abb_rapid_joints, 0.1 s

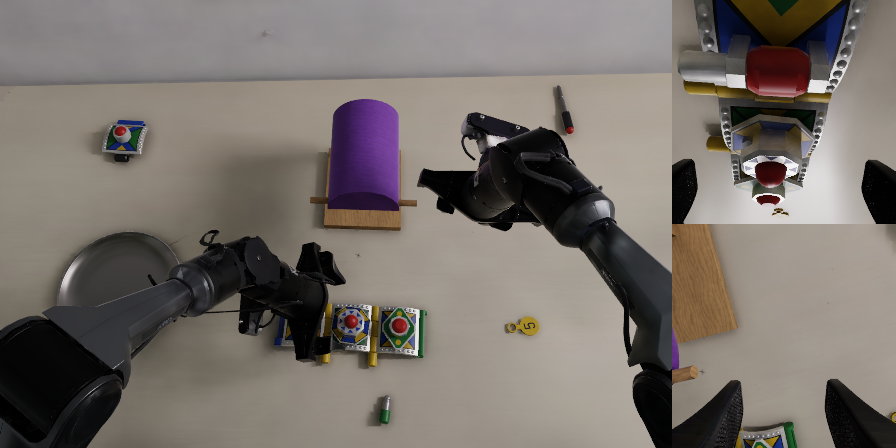R joints 15 100 -78 -2 58 41, 362 -160 172, 25 8 -97, -28 -95 -15, 48. L joints -34 105 -53 -48 36 -86, 243 25 69, -1 -50 -87, 100 -2 0, 94. Camera 10 -1 872, 43 3 -90, 1 -100 -3
T_ROB_R: MoveAbsJ [15.4,99.9,-77.6,-1.9,58.0,40.7], vmax, fine, tool0;
T_ROB_R: g_MoveTo 47.7;
T_ROB_L: MoveAbsJ [-34.5,104.7,-53.3,-47.6,36.2,-86.2], vmax, fine, tool0;
T_ROB_L: g_MoveTo 94.3;

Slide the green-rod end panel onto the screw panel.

T_ROB_R: MoveAbsJ [10.9,102.9,-81.2,-4.1,58.6,37.1], vmax, fine, tool0;
T_ROB_R: g_MoveTo 47.8;
T_ROB_L: g_MoveTo 95.8;
